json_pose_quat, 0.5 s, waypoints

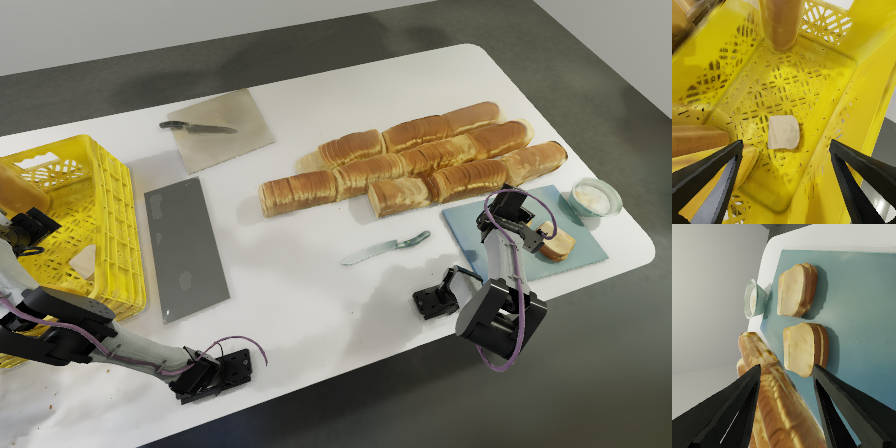R 118 -599 150, 2 -83 -56, -34 52 -78, 52. L 424 671 237, 48 36 -80, 60 -80 1, 89. Camera -59 27 872, 42 -14 -90, -30 -95 1
{"right": {"position": [0.118, -0.599, 0.150], "rotation": [0.070, 0.156, -0.870, 0.463], "gripper": 0.052}, "left": {"position": [0.424, 0.671, 0.237], "rotation": [0.097, -0.900, -0.301, -0.302], "gripper": 0.089}}

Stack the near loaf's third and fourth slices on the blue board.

{"right": {"position": [0.117, -0.592, 0.135], "rotation": [0.075, 0.179, -0.880, 0.434], "gripper": 0.053}, "left": {"rotation": [0.097, -0.900, -0.300, -0.302], "gripper": 0.090}}
